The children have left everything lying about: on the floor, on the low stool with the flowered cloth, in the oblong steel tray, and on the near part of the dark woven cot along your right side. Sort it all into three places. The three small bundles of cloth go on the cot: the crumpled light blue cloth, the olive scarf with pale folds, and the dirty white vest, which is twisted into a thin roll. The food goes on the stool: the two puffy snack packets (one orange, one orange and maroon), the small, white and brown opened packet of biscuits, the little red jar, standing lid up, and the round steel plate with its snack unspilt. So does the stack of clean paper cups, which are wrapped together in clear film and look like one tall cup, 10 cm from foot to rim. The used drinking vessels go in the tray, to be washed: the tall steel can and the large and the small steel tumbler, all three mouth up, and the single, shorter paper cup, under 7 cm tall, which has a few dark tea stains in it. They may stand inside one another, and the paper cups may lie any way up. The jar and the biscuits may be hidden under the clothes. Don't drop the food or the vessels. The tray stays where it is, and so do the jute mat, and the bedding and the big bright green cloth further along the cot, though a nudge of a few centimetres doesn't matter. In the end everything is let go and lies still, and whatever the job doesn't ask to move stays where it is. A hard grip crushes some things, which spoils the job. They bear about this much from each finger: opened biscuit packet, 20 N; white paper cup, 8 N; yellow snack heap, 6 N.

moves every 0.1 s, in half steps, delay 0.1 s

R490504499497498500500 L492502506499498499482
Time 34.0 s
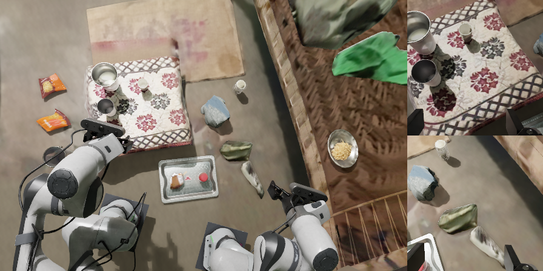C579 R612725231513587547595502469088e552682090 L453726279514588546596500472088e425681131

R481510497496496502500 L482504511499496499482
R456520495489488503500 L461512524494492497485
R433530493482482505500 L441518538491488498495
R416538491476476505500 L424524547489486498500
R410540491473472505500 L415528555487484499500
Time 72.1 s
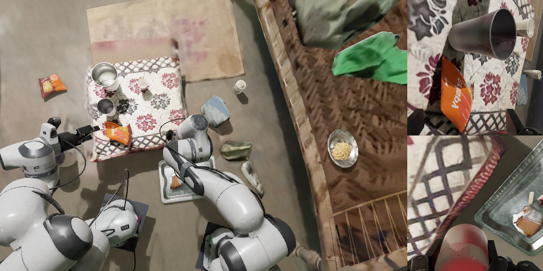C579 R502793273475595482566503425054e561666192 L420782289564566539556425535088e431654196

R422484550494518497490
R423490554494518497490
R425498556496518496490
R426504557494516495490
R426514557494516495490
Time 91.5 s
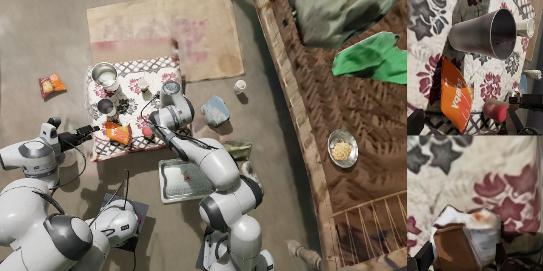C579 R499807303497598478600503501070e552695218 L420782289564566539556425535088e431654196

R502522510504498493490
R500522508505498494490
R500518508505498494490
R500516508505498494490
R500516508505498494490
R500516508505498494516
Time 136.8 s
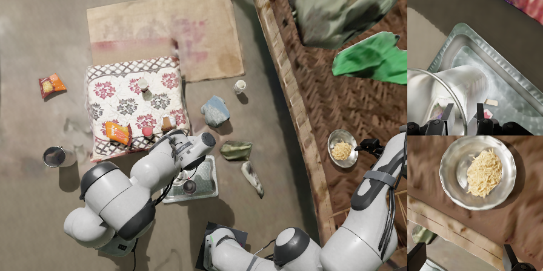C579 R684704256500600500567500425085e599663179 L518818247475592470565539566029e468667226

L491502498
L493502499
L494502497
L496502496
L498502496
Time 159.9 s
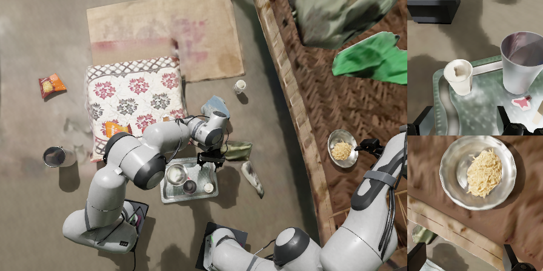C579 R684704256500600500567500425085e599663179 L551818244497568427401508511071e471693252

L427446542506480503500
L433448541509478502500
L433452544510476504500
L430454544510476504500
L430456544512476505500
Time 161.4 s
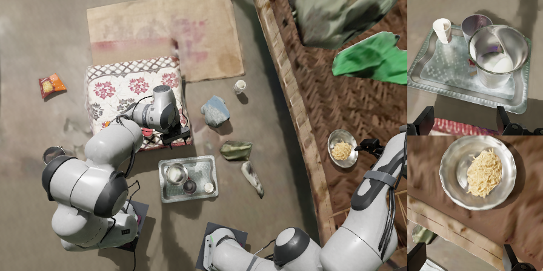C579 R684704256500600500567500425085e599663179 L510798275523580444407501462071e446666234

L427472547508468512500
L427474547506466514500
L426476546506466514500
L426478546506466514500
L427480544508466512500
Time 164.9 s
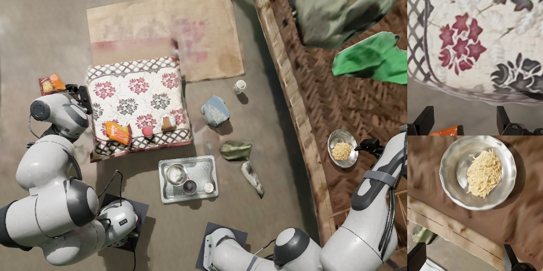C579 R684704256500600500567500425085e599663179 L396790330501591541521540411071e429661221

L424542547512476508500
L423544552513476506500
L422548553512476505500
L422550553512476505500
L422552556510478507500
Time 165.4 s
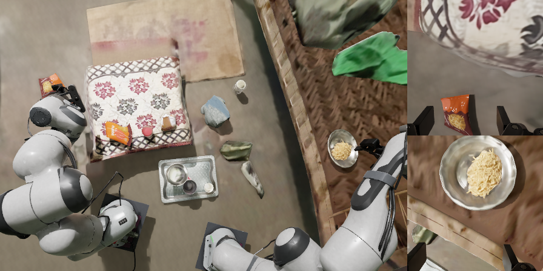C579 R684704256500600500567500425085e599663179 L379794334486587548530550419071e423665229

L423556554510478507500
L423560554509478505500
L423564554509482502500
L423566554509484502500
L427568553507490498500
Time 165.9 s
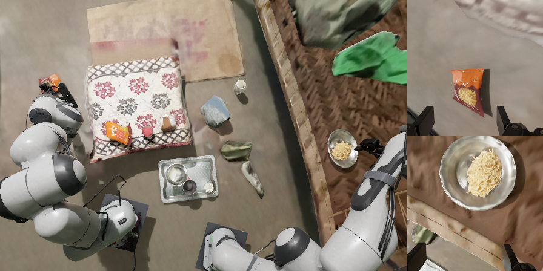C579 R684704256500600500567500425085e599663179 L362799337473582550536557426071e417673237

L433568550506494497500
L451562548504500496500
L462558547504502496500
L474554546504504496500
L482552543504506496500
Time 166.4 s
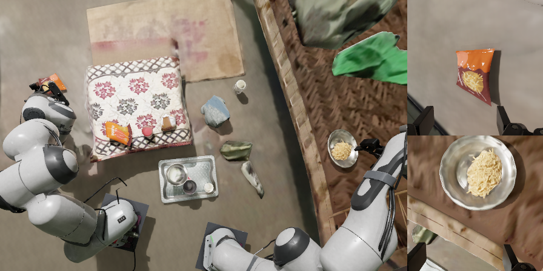C579 R684704256500600500567500425085e599663179 L350805339469581550539558429071e410680241

L489550542504506496500
L492548539503506494500
L496542537503506494500
L500542535501506496500
L504542537501508496500
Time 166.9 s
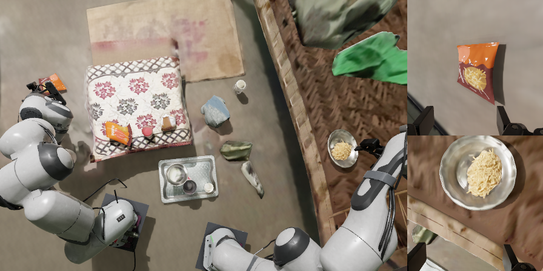C579 R684704256500600500567500425085e599663179 L345809341469581550539559429071e405684243

L506544535501508496500
L504544534503506494500
L506540529503506494500
L508536529503506494500
L510532528501506496500
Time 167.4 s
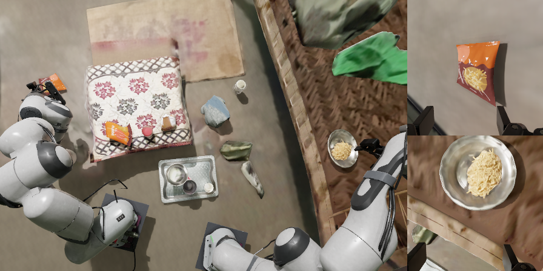C579 R684704256500600500567500425085e599663179 L344811342469581550539559429071e404686244

L513530528501506496500
L514528529501506496500
L515528528501506496500
L511528524501504496500
L506522517
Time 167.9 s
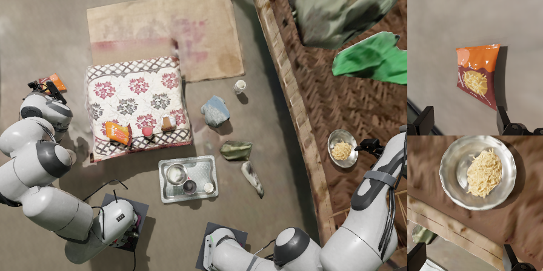C579 R684704256500600500567500425085e599663179 L346814345471581551538559428071e403688245

L500512508
hold
L500496500
L503494497
L506494497
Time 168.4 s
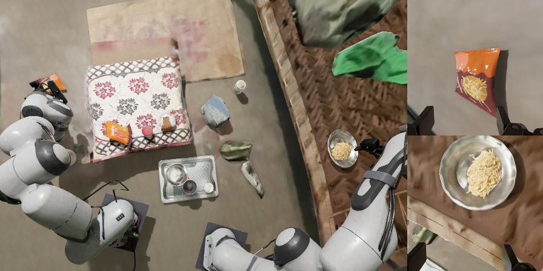C579 R684704256500600500567500425085e599663179 L345815346472581552538559429071e401690246

L506496497
L504496496
L504496496
L504496496
L504496496
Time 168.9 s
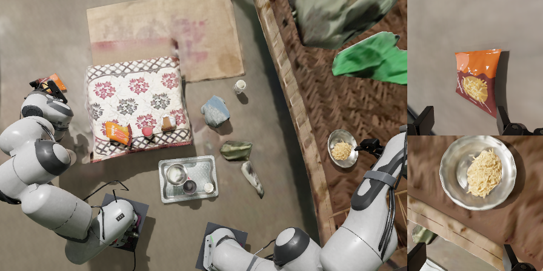C579 R684704256500600500567500425085e599663179 L345815346472581552538559429071e401690245

L504496496
L504498496
L505498494
L505500494
L504500496
L503502497
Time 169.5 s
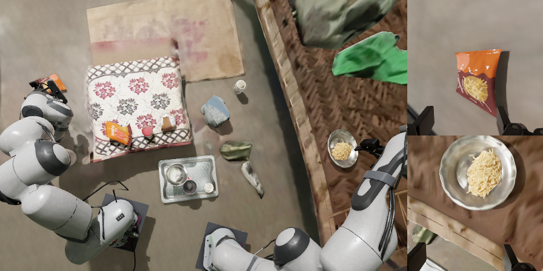C579 R684704256500600500567500425085e599663179 L346815346472581552538559429071e402690245

hold
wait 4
L494510503
L495520506
L491546516
L486572525
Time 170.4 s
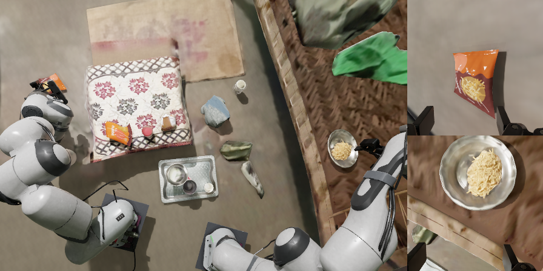C579 R684704256500600500567500425085e599663179 L346817345473581551539558428071e401692246

L480594536
L474608544
L468612550
L466612553504498504500
L462600560506498505500
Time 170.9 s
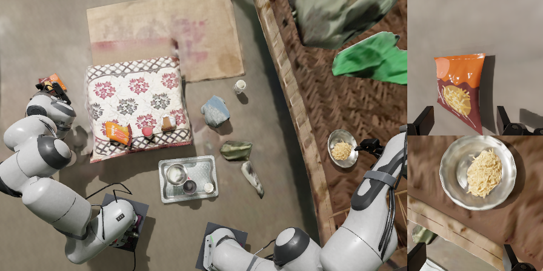C579 R684704256500600500567500425085e599663179 L346831348475583550539556427071e399701251

L459588566506496505500
L458562567506496505500
L459544568506498503500
L464528560506498503500
L467520548
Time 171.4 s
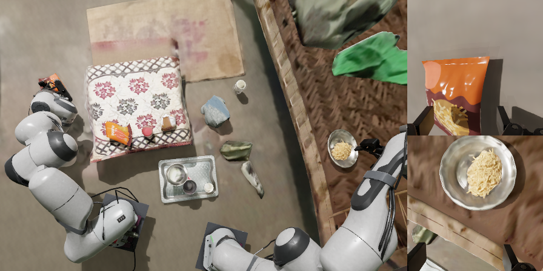C579 R684704256500600500567500425085e599663179 L341840357474582551538557427071e398714256

L473520532
L481522521
L485522513501498501460
L489522509501498501460
L490520508501498501460
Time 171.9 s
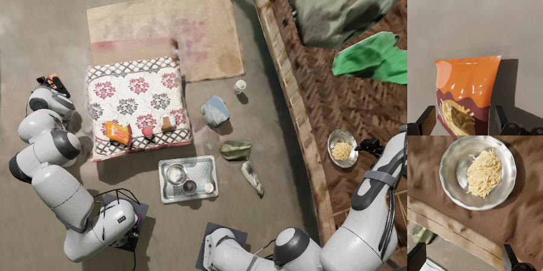C579 R684704256500600500567500425085e599663179 L339841360473582551538558428052e399718258

L492518506503496500460
L493514505503498500460
L494508503501498501464
L500512497500498500473
L508522488499498499480
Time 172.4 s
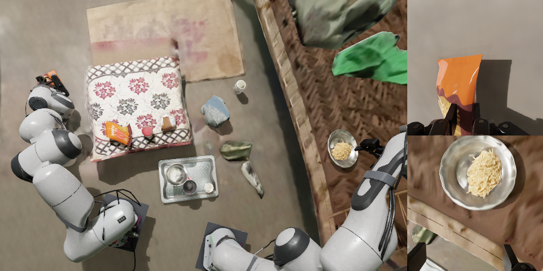C579 R684704256500600500567500425085e599663179 L337840363472580553538560429019e399719258

L505526483497498497482
L505528480496498499482
L505528480496498499483
L505528480
L503530479
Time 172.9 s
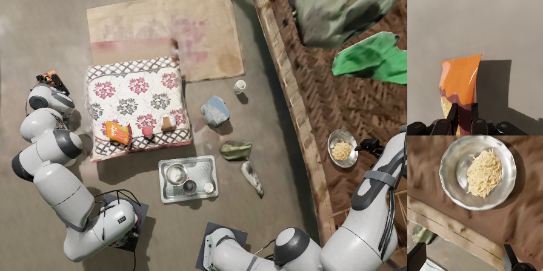C579 R684704256500600500567500425085e599663179 L337839364471580553537560429017e400719258

L505530477
L505530477
L505522477
L503514476
L503494476
L503474476
L503442476
L506414473
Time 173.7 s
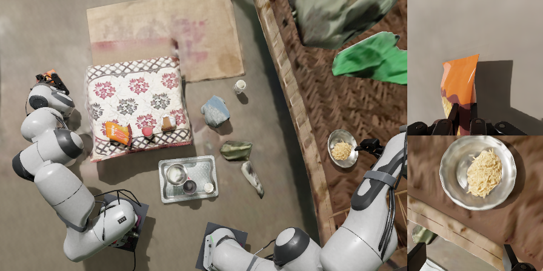C579 R684704256500600500567500425085e599663179 L337837365470579553537561430013e401717258

L511398470494500495488e516392471
L516388468494500495488e518384465
L517404467494502495488
L518428462493502496490
L521458462494502497490
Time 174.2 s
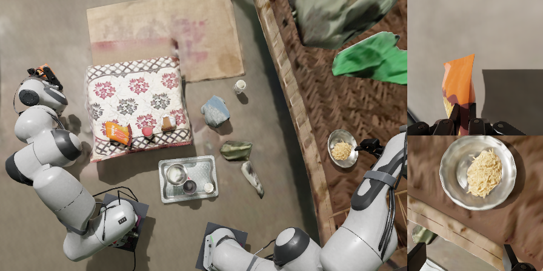C579 R684704256500600500567500425085e599663179 L335821365471579554539561431013e402708256

L522480464494502497490
L521490468494502497490
L518492471496502499490
L517488475
L515486478
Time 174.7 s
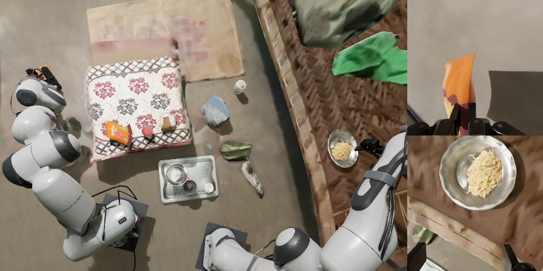C579 R684704256500600500567500425085e599663179 L336820364472580553539560430012e403703255

L512486478
L510494480
L508504480
L505510486
L501510493
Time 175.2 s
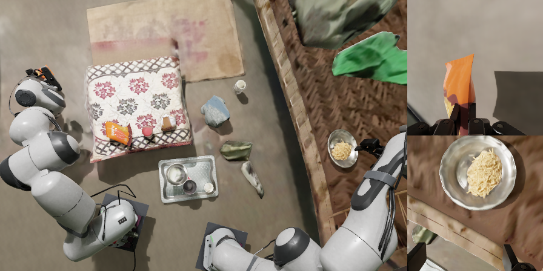C579 R684704256500600500567500425085e599663179 L338817361472581552539559429012e404700254

L499506501
L498500509
L499498510
L499498510
L498500509
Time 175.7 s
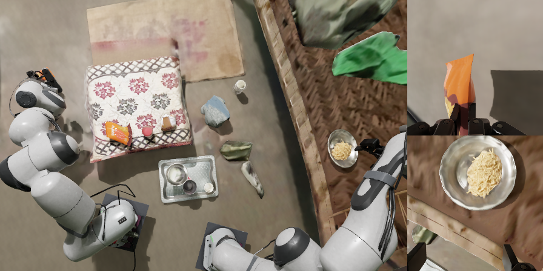C579 R684704256500600500567500425085e599663179 L338818360472581551539558429012e404700253

L496500507
L495502506
L495502506
L497502506
L497504506
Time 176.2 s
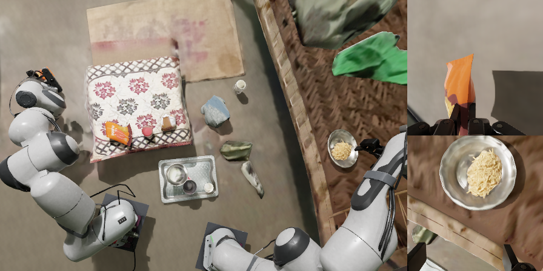C579 R684704256500600500567500425085e599663179 L338817361472581552539559429012e403700253

L499504504
L499506504
L499506501
L499504501
hold
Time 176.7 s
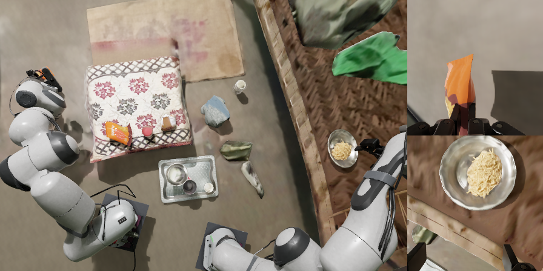C579 R684704256500600500567500425085e599663179 L338818361472581552539559429011e403700254

hold
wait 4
L501490499
L504480498497502500490
L520456496497506500490
L538432494497508500490
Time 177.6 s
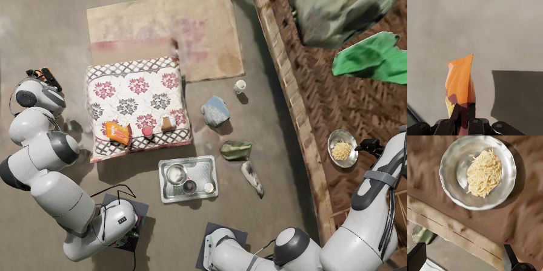C579 R684704256500600500567500425085e599663179 L338816362472580553538560430011e404698253

L562418489497512500490
L583416481496514499490
L595422473494514497490
L598430467491514498490
L596436463491516498490
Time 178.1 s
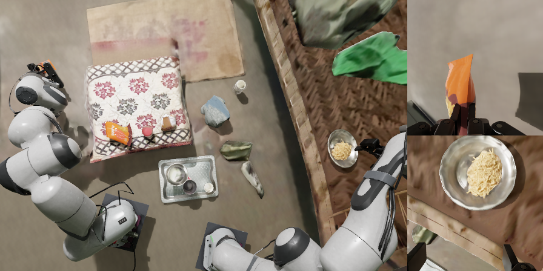C579 R684704256500600500567500425085e599663179 L348803365474579556534562429011e408691250

L596440463491516498490
L595444462491516498490
L593444463491516498490
L596446463491516498490
L597448464491516498490
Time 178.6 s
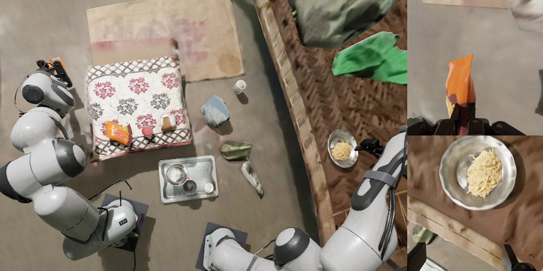C579 R684704256500600500567500425085e599663179 L363793365479579558528562426011e415681245

L599452463491516498490
L599456463491516498490
L600462461491516498490
L599466460491516498490
L600470459493516499490
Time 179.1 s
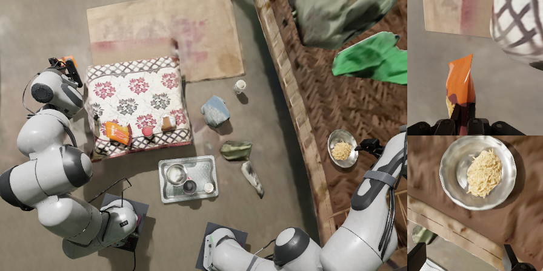C579 R684704256500600500567500425085e599663179 L379786365484579559521561424011e422674241

L600474459493516499490
L600480459493516499490
L600484459493514499490
L599488457494514500490
L599492457494514500490e528468461
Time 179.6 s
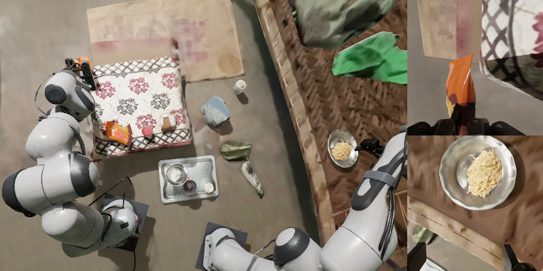C579 R684704256500600500567500425085e599663179 L397783363490580559514560421011e427670237

L596496457496512499490
L592498459497510500490
L589502459499508499490
L590506461500508500490
L587514461500506500490
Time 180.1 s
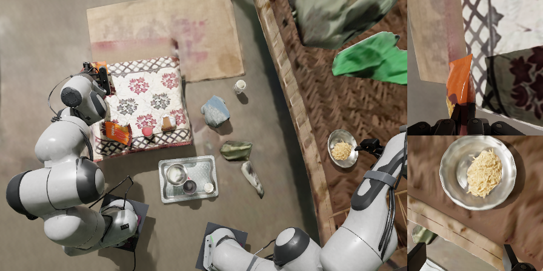C579 R684704256500600500567500425085e599663179 L417785359496581559506559419011e432668235

L583522462500506500490
L555542466
L527554473
L505554480
L495554487
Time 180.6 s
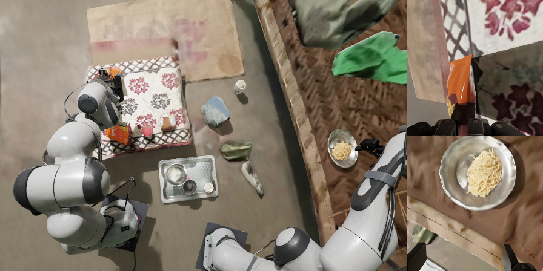C579 R684704256500600500567500425085e599663179 L427792356498581559503559419010e434669237

L494548492
L494540495
L497532494
L497534494
L495536493
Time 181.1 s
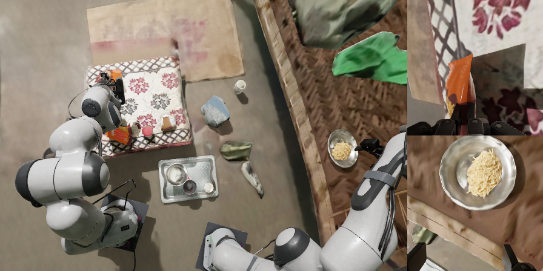C579 R684704256500600500567500425085e599663179 L426797356497580560503560420010e432672241

L497540492
L495542493496498496491
L495542493496496496491
L494540495496496496491
L495536493494496497491
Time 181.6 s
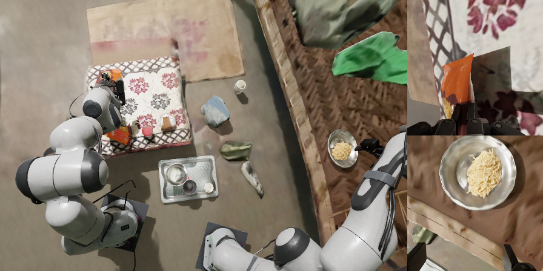C579 R684704256500600500567500425085e599663179 L426800356497580561502561421010e431673243

L497536492494496497491
L497534489494496497540
L497534489494496497540
L497534489494496497539
L495522493496498499529
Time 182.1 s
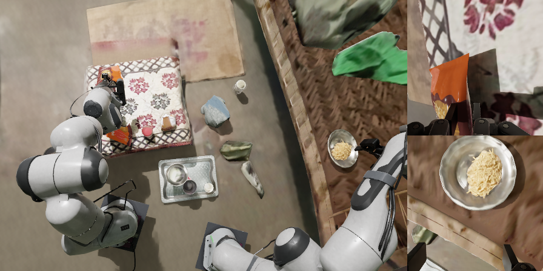C579 R684704256500600500567500425085e599663179 L427803355497581559503559419030e431675244

L493506499499498499520
L494494503500498500510
L497490503
L500492500
L503496497
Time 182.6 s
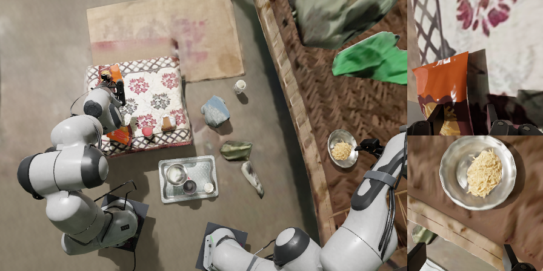C579 R684704256500600500567500425085e599663179 L425805355497581559505559419051e431676245

L504496496
L503496494
L501496496
L500496494
L500496494
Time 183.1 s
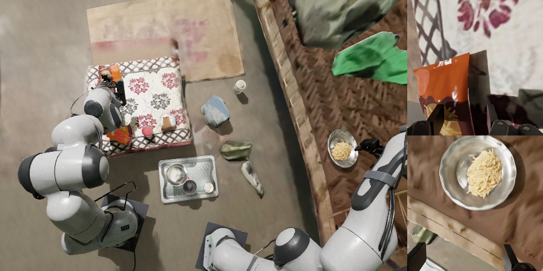C579 R684704256500600500567500425085e599663179 L426804356497581559504559419051e431676245

L500498494
L501500493
L501502493
L501502493
L500502494
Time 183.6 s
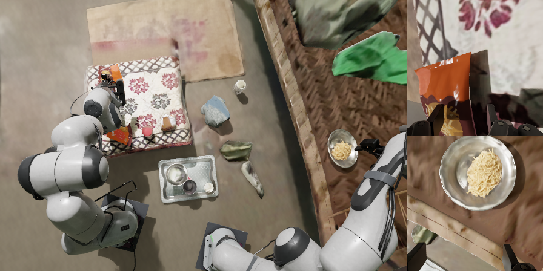C579 R684704256500600500567500425085e599663179 L426804355497581559504559419051e431675245

hold
hold
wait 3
L500498492
L501498482
L502490456
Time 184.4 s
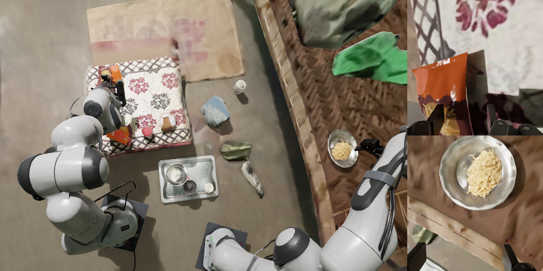C579 R684704256500600500567500425085e599663179 L426804354497581558504558419051e431674243

L503482438
L504444433503500500485
L504410436504500501485
L490398440500498500489
L476402437496496499500
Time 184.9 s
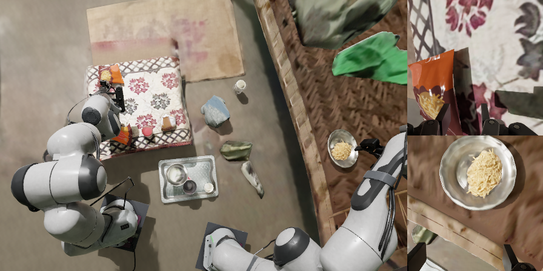C579 R684704256500600500567500425085e599663179 L426797344496582558505558418035e432668235

L459420433490492499500
L446436429487492499500
L442450430484490499500
L437456432484488499500
L438460435484488499500
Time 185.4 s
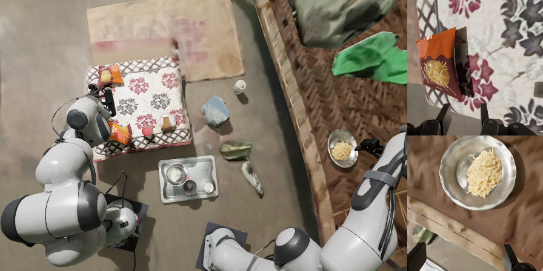C579 R684704256500600500567500425085e599663179 L416786332494587550511550414036e435658218

L438464438483488498500
L439466439483488498500
L438468441483488498500
L435470441483488498500
L432474441483486498500
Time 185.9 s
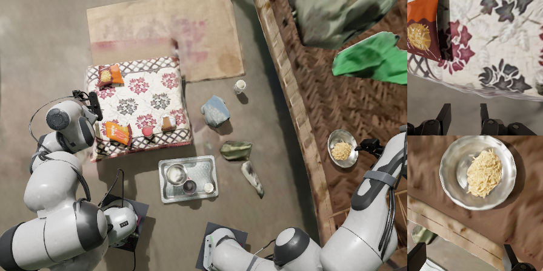C579 R684704256500600500567500425085e599663179 L403781319492593537520538410036e437655206

L434476442483486498500
L432478444483486498500
L432480446481488497500
L430482449483488495500
L427482452483488495500
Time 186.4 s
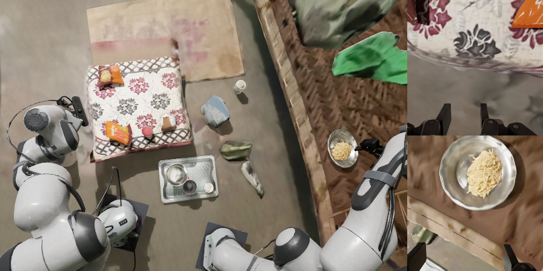C579 R684704256500600500567500425085e599663179 L390779303493597522532523408036e437654199

L427484455483488495500
L426486457483490495500
L426488457483490495500
L424492458483490495500
L423494457484490494500
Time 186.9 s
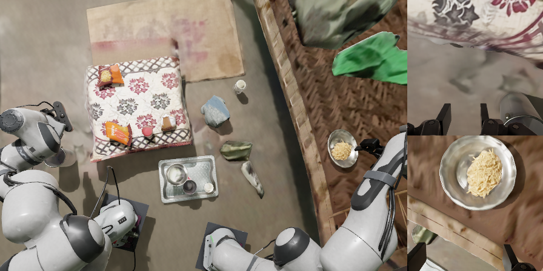C579 R684704256500600500567500425085e599663179 L379778291496599510541511409036e436653197

L422498458486490495500
L420504460486492495500
L422512461486494495500
L428518469487496494500
L437518483490500496500
